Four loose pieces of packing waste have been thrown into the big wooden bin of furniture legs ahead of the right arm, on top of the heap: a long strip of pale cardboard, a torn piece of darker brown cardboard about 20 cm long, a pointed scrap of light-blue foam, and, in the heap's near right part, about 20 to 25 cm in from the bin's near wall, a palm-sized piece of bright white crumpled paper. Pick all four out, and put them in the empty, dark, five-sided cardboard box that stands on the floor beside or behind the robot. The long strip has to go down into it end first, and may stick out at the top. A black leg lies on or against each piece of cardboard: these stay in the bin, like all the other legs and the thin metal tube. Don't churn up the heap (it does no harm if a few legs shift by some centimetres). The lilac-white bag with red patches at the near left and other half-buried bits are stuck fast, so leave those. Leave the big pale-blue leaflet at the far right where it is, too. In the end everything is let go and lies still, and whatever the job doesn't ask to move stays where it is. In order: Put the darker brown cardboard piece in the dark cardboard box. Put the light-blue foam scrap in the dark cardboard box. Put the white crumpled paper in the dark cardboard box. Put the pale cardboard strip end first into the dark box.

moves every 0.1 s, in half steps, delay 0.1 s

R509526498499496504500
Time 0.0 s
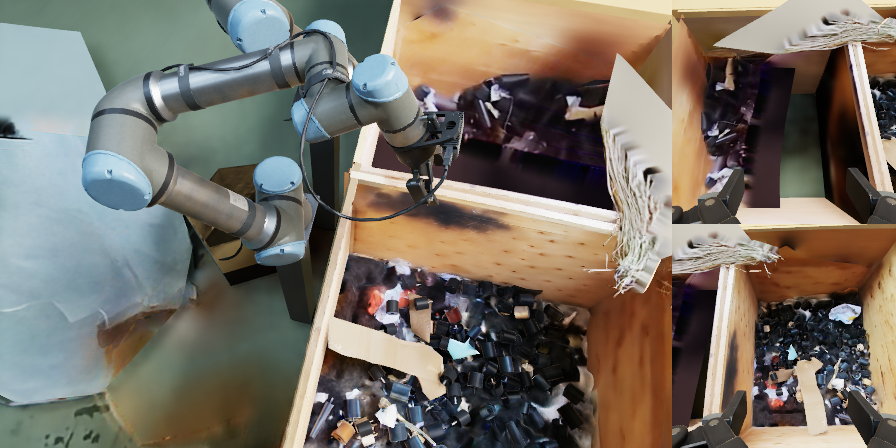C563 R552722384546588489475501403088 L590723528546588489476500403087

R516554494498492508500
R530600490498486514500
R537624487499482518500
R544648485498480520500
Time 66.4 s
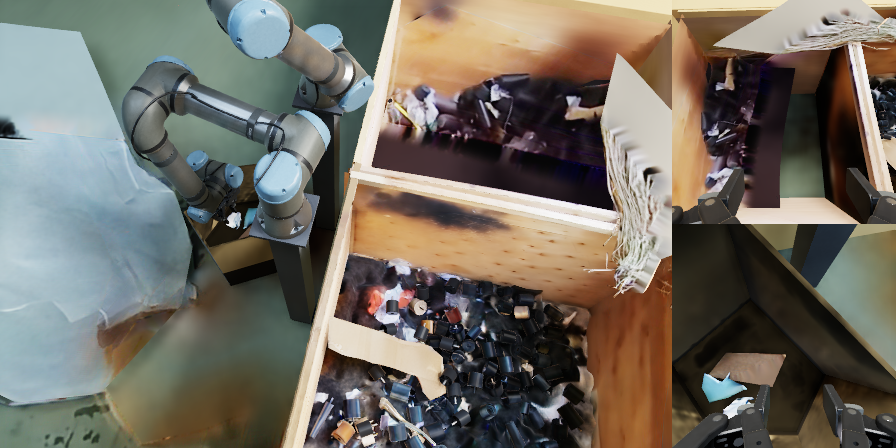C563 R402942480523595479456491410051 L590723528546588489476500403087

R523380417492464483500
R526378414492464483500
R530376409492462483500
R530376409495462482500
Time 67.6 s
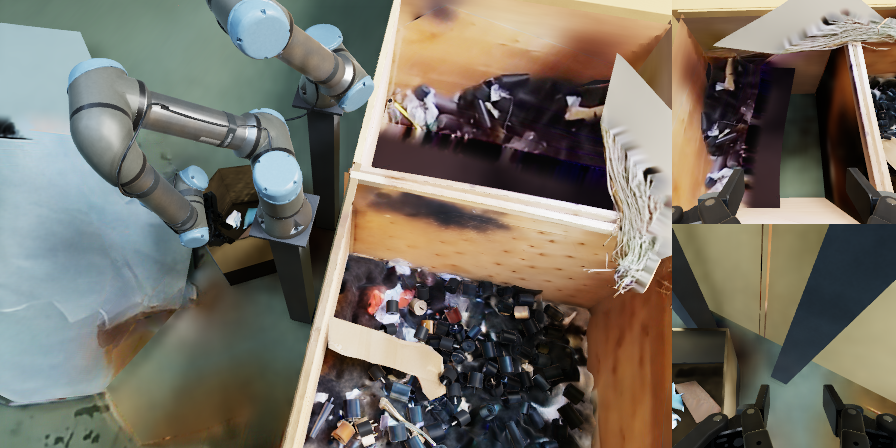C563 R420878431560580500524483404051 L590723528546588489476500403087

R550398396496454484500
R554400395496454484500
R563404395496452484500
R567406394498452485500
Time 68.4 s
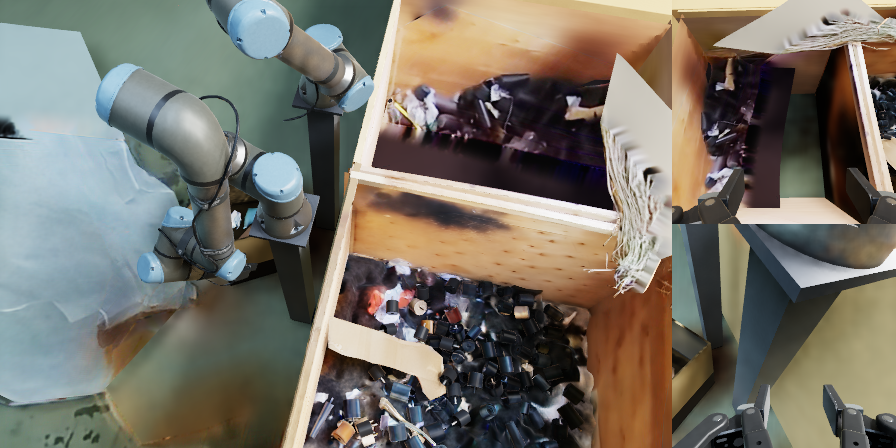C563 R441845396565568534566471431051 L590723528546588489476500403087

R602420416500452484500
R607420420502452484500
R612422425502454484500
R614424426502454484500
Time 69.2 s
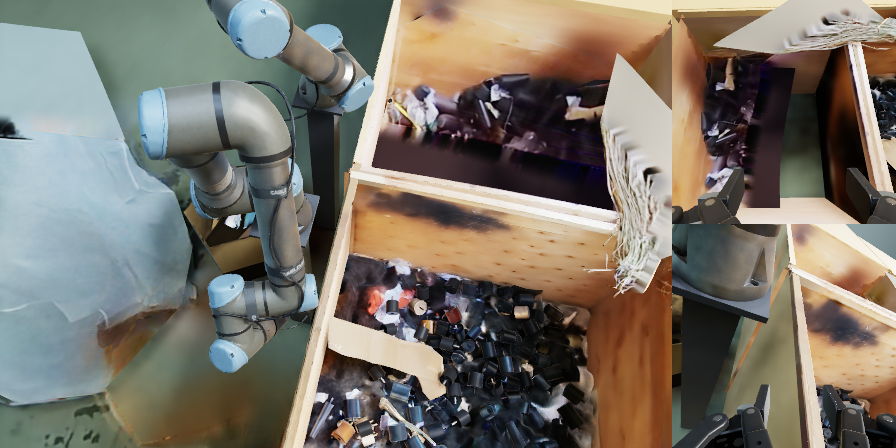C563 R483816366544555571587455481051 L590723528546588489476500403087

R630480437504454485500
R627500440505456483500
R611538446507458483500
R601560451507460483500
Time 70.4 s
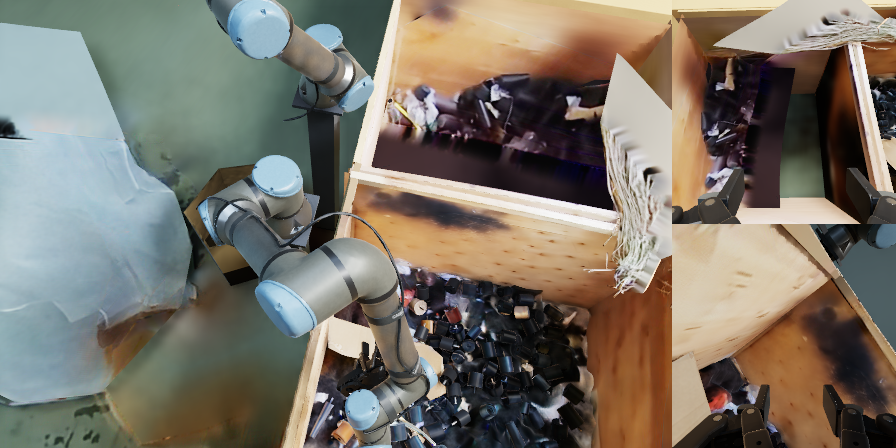C563 R526857342502534594560425526051 L590723528546588489476500403087

R494654484511486474500
R492656483511488474500
R488656484511490474500
R483654485511490474500
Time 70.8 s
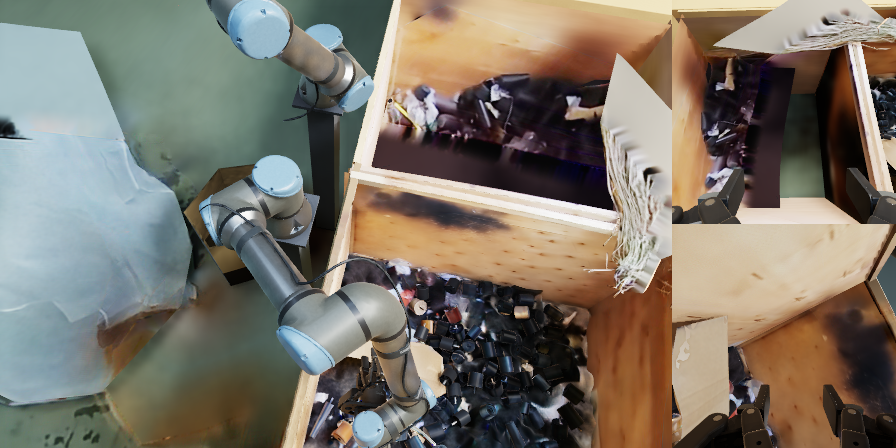C563 R525885339498527596545414525051 L590723528546588489476500403087

R480642488509494474500
R482632491508496477500
R483608493507498481500
R485594496506498485500
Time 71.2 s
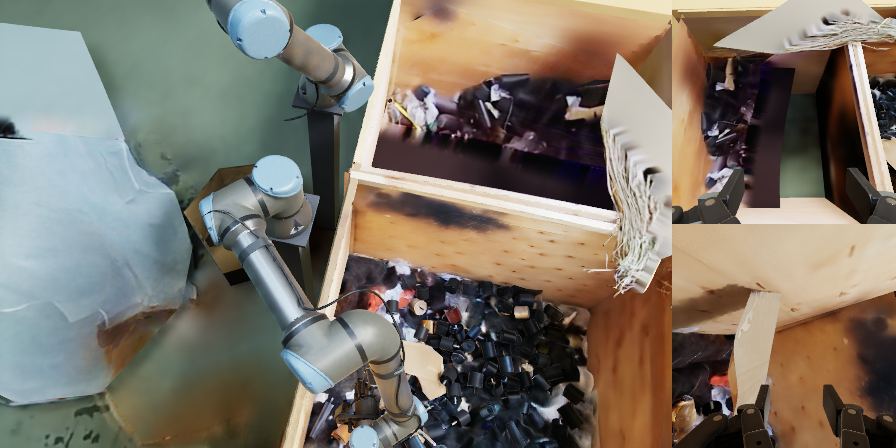C563 R522910336498522598530407521051 L590723528546588489476500403087

R485566500504500487500
R489552501503500490500
R493524502
R498512501
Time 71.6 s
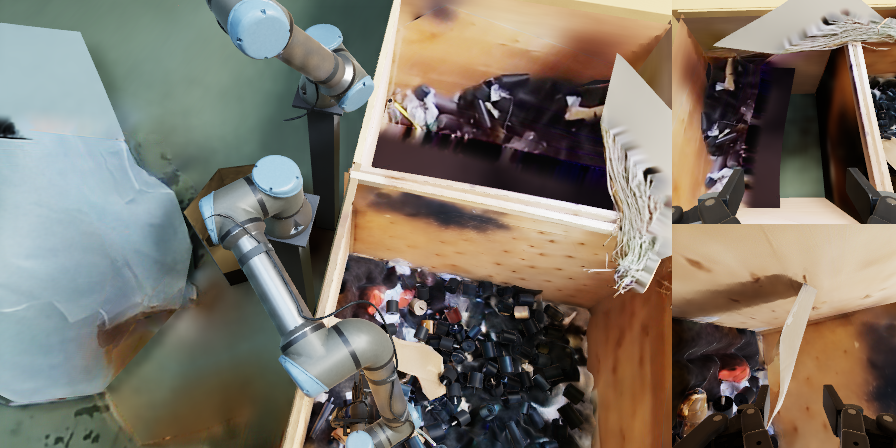C563 R520922336499520598523405519051 L590723528546588489476500403087

hold
hold
hold
R499510518509502498500
R498518539517504499500
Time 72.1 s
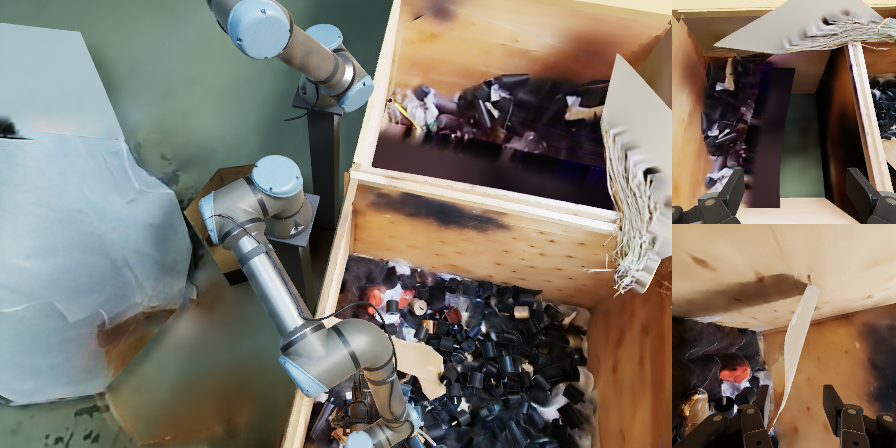C563 R520922336499519598522404519051 L590723528546588489476500403087

R499520556519504497500
R500516558517504499500
R500510552511502499500
R500508546
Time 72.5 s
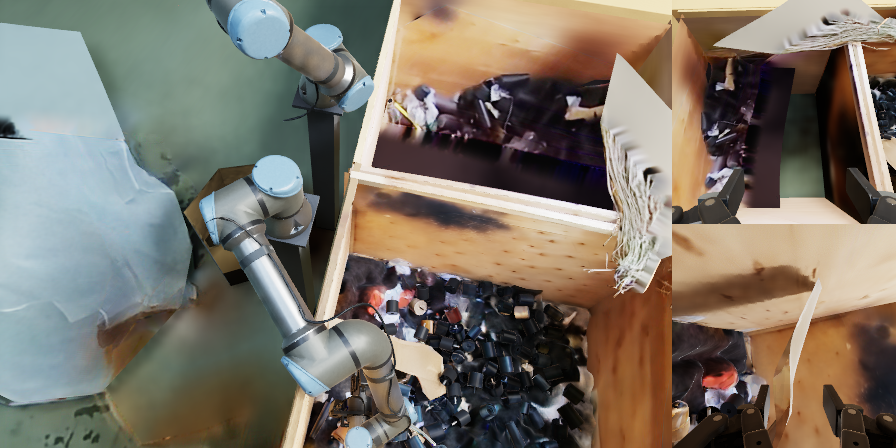C563 R520925345501509600521403508051 L590723528546588489476500403087

R499504533
R502502523
R503500511498500499460
R503498505498500499460
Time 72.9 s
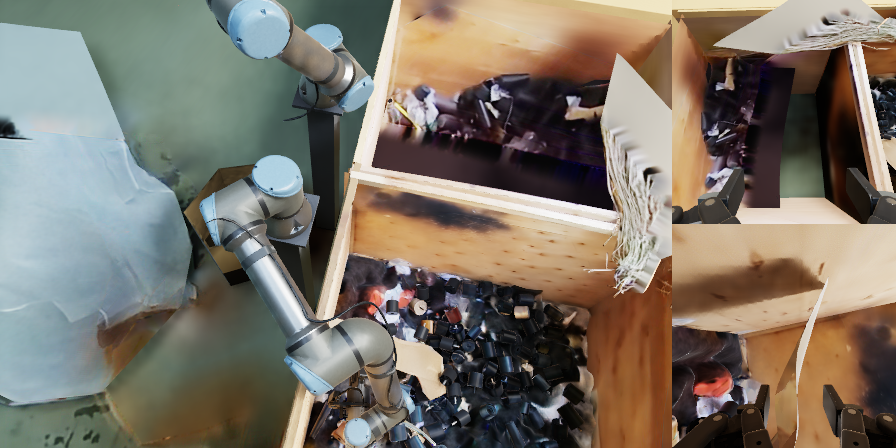C563 R519927351502507600521403506050 L590723528546588489476500403087

R502498499500500500460
R502498499500500500467
R502500499500500500482
R499500502500500500484
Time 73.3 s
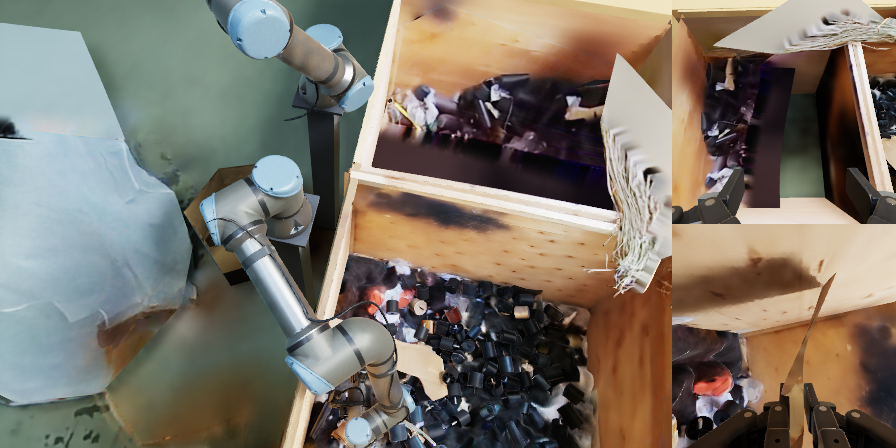C563 R520926351502507600521403507016 L590723528546588489476500403087

R499500502500500500484
R499500502500500500484
hold
hold
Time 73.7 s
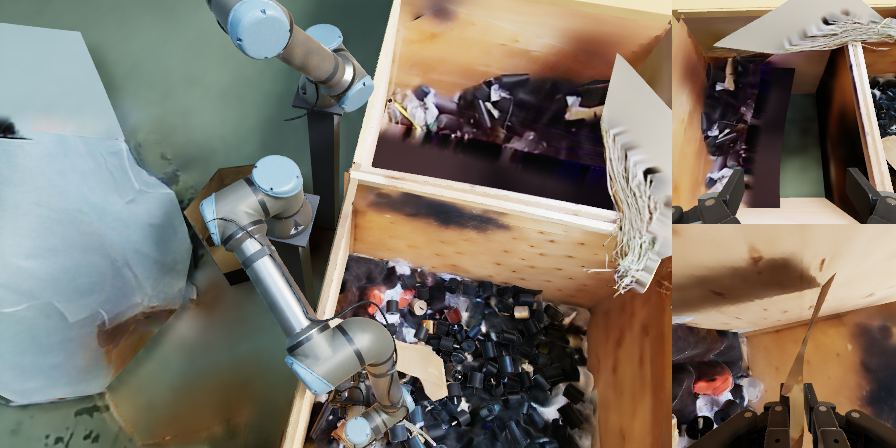C563 R520927352502508600521403507016 L590723528546588489476500403087

hold
R498482499501500504490
R498464499502500507490
R502438499503500511490
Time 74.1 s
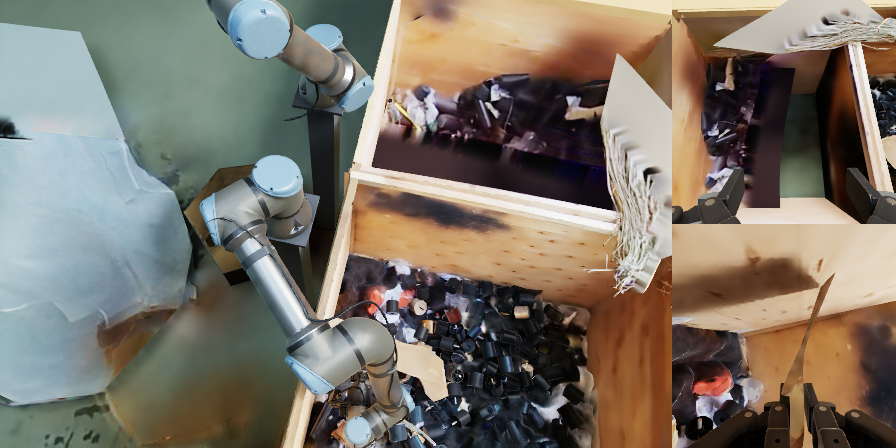C563 R520925352502507600522403507015 L590723528546588489476500403087

R509426496503500511486
R518404495503500513488
R524390494504500516488
R526382495504500516488
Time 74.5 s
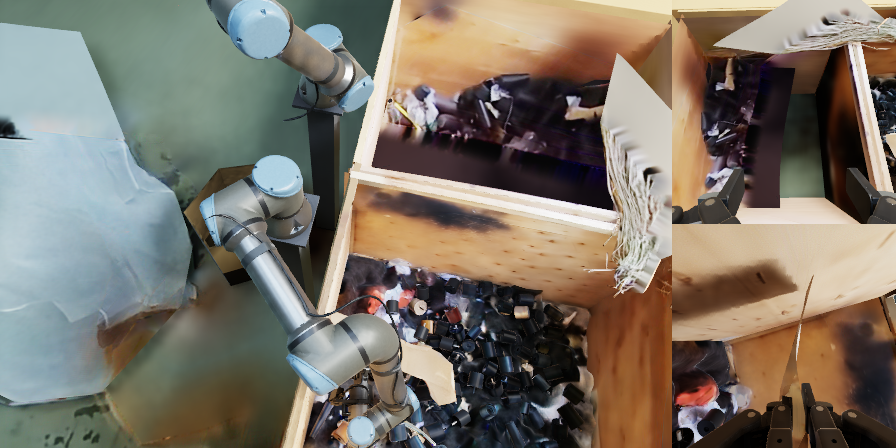C563 R521914351501506600529404505012 L590723528546588489476500403087

R527386493504500516490
R522406494501500511490
R518424495502500509490
R511460499
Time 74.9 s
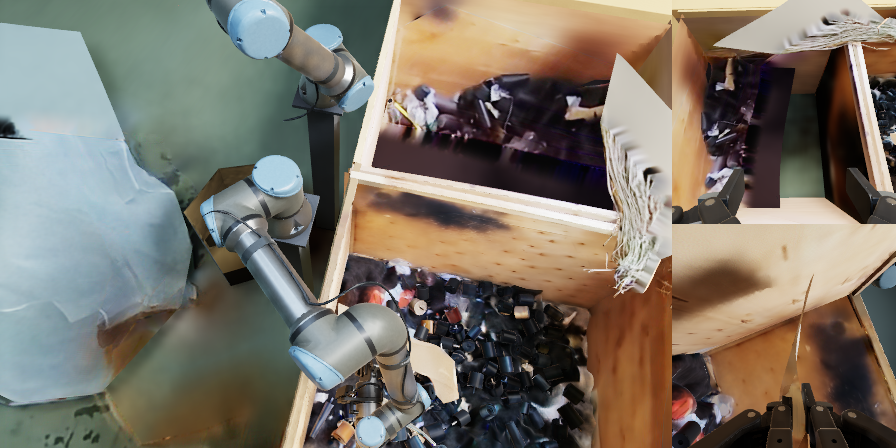C563 R525892350501503600538408503012 L590723528546588489476500403087

R506484500
R502500499
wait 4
R504472499499502504490
R505446497498502506490
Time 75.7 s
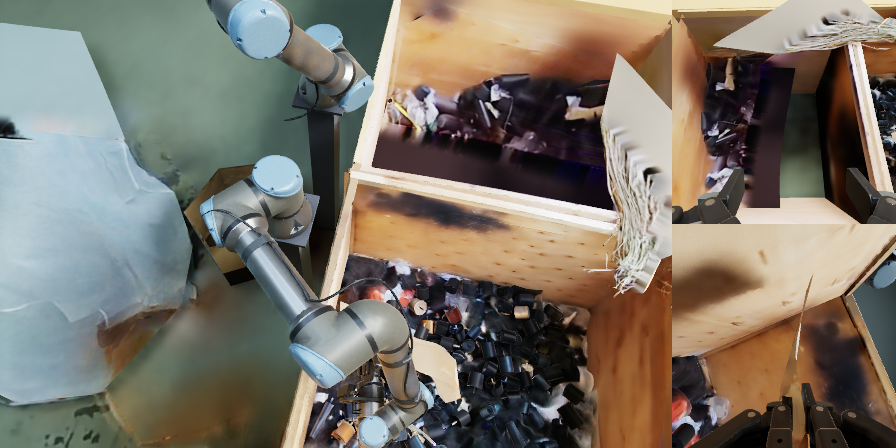C563 R526888350501503600539408503012 L590723528546588489476500403087

R514400487497504510490
R520378479495506509490
R526354472493508510490
R527350470490510507490
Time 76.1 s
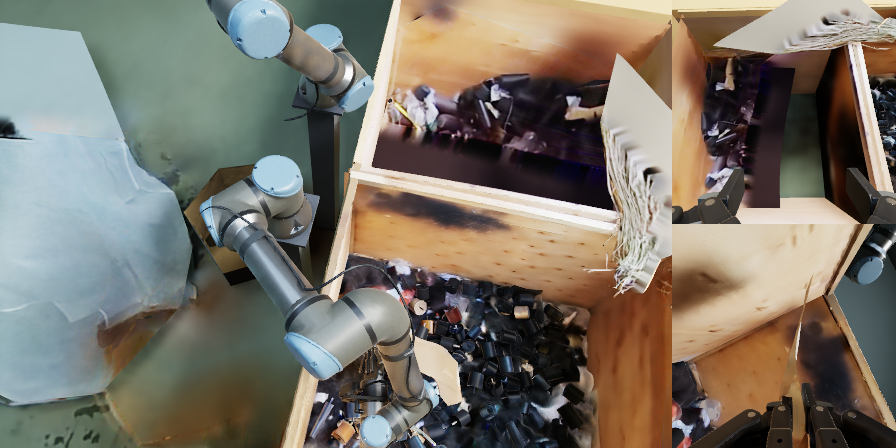C563 R529871348503505600545411503012 L590723528546588489476500403087

R519346470488510505490
R509346474487510503490
R481356484486508498490
R462364494485510494490
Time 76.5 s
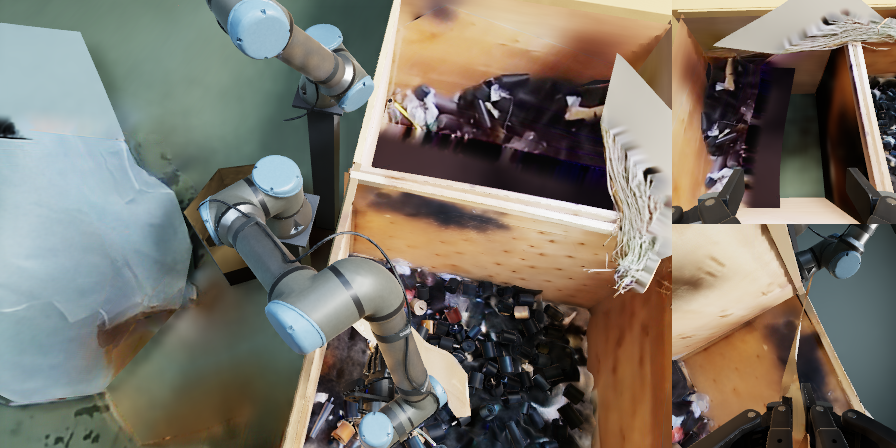C563 R532847343508511599548412506012 L590723528546588489476500403087

R428376507483508487490
R409380514481508484490
R387396525478508481490
R380406529479510480490
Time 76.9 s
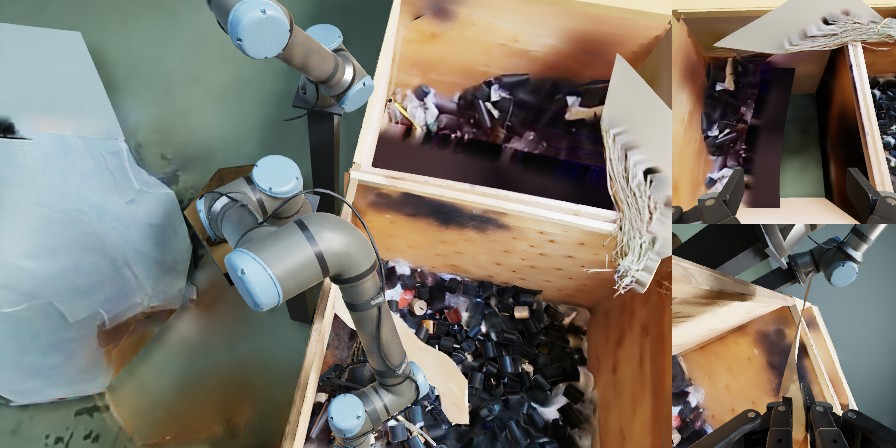C563 R519821344516522596541410514012 L590723528546588489476500403087

R371424537479510480490
R366432542481510480490
R362446549480512482490
R361452551478514481490
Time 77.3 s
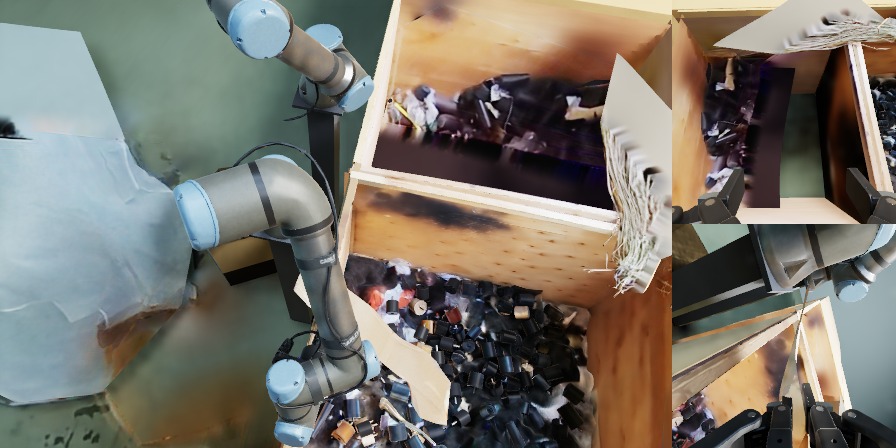C563 R495807350525532591531408523012 L590723528546588489476500403087

R362458557478516483490
R362462561480516484490
R365466568481516486490
R368470573481518486490
